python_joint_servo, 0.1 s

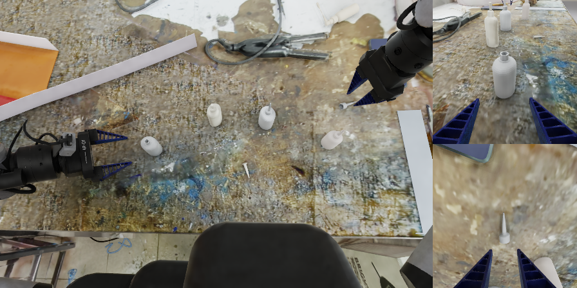R joints -95 -61 75 -44 -113 97 -13, 462 -297 54, -7 18 -98, -93 -37 0, 34. L joints -57 103 -90 -89 12 -70 40, 324 287 53, 25 -92 -31, -96 -26 0, 67. Camera 150 4 725, 27 7 -96, 2 -100 -7
right.servo_j([-1.657, -1.062, 1.310, -0.772, -1.972, 1.687, -0.235])
right.gripper.move(0.034)
left.servo_j([-0.994, 1.805, -1.578, -1.549, 0.216, -1.225, 0.701])
left.gripper.move(0.067)

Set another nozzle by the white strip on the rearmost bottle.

right.servo_j([-1.658, -1.063, 1.312, -0.773, -1.974, 1.686, -0.236])
right.gripper.move(0.036)
left.servo_j([-0.994, 1.805, -1.581, -1.556, 0.217, -1.221, 0.703])
left.gripper.move(0.068)
